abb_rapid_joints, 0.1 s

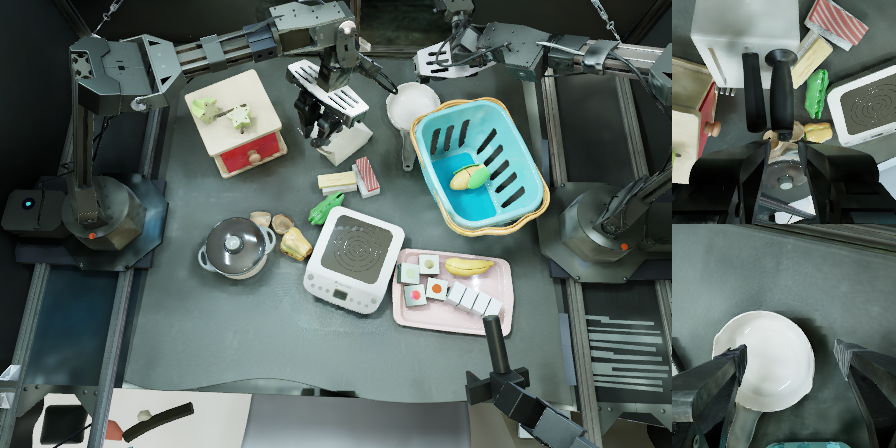R joints -40 2 27 -18 35 50, 299 -163 103, 42 24 -88, 26 -96 -14, 63. L joints 24 28 -24 -14 103 -25, 116 69 160, -33 20 -92, -67 -74 8, 22. Camera -314 6 909, 34 2 -94, 3 -100 -1
T_ROB_R: MoveAbsJ [-40.0,1.6,27.2,-18.2,34.7,50.0], vmax, fine, tool0;
T_ROB_R: g_MoveTo 63.4;
T_ROB_L: MoveAbsJ [23.6,28.1,-23.5,-14.1,103.3,-25.5], vmax, fine, tool0;
T_ROB_L: g_MoveTo 22.4;

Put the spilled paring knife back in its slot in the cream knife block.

T_ROB_L: MoveAbsJ [23.4,27.1,-23.2,-14.1,103.6,-25.7], vmax, fine, tool0;
T_ROB_L: g_MoveTo 23.7;
